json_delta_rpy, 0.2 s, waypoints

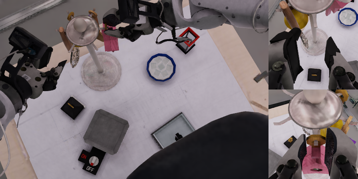R 511 -49 391, 33 89 -32, 94 -35 -1, 23. L 479 97 416, 41 -71 -57, -87 -49 -1, 28. Camera 195 35 1134, 19 -10 -98, -45 -89 0

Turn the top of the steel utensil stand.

{"right": {"position": {"x": 0.7, "y": 2.8, "z": -6.0}, "rotation": {"roll": 4.1, "pitch": -1.6, "yaw": -0.1}, "grip": 0.07}, "left": {"position": {"x": 0.1, "y": 0.0, "z": -0.1}}}
